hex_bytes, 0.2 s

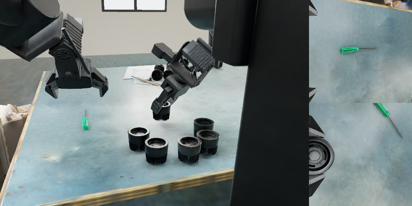R 25 303 794, -45 83 34, 61 0 80, 60. L -196 227 664, -10 79 60, 99 1 15, 107. Camera 371, 0 34 94, 100 -1 0

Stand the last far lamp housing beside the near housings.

71070676184880678E91380B7DF801800800800003
